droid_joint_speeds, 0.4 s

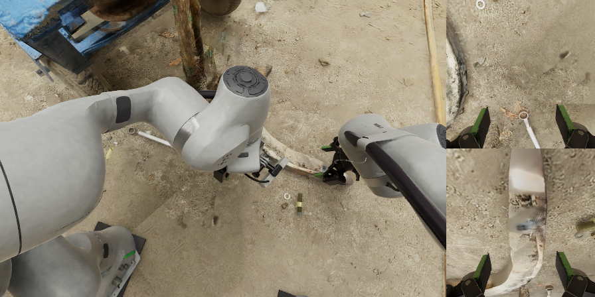R joints 12 7 -9 -143 40 144 61, 463 -234 84, 1 35 -94, -100 4 0, 87. L joints -17 -9 -20 -141 -11 128 83, 337 17 189, -12 -5 -99, -92 37 9, 88. Camera 164 -6 838, 31 10 -95, 33 -95 0

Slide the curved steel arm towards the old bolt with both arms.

[0.00, 0.00, 0.00, 0.00, 0.00, 0.00, 0.00, 0.00, -0.01, 0.40, 0.00, 0.26, 0.25, 0.16, -0.17, 0.00]
